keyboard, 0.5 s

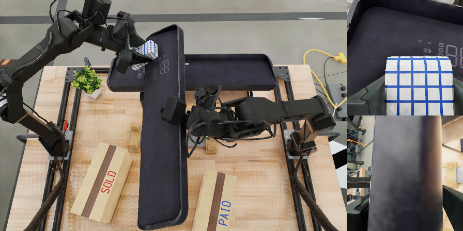R -9 659 297, -71 55 45, 62 78 2, 53. L -80 661 503, 89 46 -4, 6 -22 -97, 54. Camera 1015, 0 91 41, 100 0 0

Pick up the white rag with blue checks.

R> x13 L> d2 r1 s51 i1 e2 x14
